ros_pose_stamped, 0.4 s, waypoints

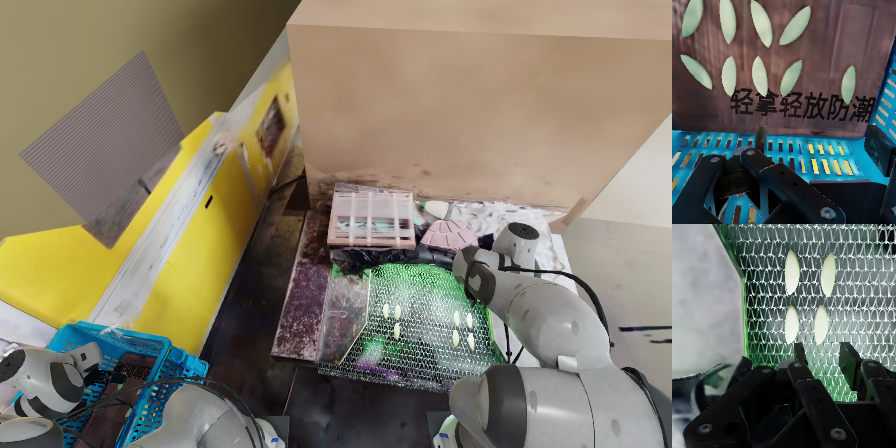R 345 -389 168, -8 2 -100, 19 98 0, 32. L 177 750 66, 14 -3 -99, 11 99 -1, 77. Camera -77 33 1129, 62 1 -79, -2 -100 -3
right_pose: {position: {x: 0.3454, y: -0.3892, z: 0.1681}, orientation: {x: -0.096, y: -0.995, z: -0.004, w: 0.042}}
right_gripper: {position: 0.0315}
left_pose: {position: {x: 0.1770, y: 0.7502, z: 0.0656}, orientation: {x: 0.054, y: 0.996, z: -0.011, w: 0.071}}
left_gripper: {position: 0.0774}

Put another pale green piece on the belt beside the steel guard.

right_pose: {position: {x: 0.3454, y: -0.3892, z: 0.1681}, orientation: {x: -0.096, y: -0.994, z: -0.004, w: 0.042}}
left_pose: {position: {x: 0.1911, y: 0.7785, z: 0.0166}, orientation: {x: 0.040, y: 0.996, z: -0.007, w: 0.078}}
left_gripper: {position: 0.0781}
